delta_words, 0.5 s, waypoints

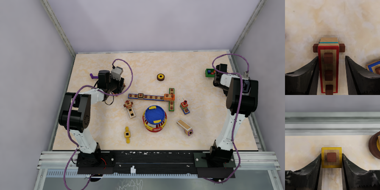R 532 936 541, 86 51 0, 0 0 -100, 31. L -178 918 598, 38 59 71, 89 -1 -46, 44. Camera 959, -3 87 50, 100 4 0

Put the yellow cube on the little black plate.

R left 39 up 25 away 16 tipnear 6 ccw 12 tipleft 8 close 13 L left 12 up 25 near 19 tipnear 1 tipleft 1 open 1
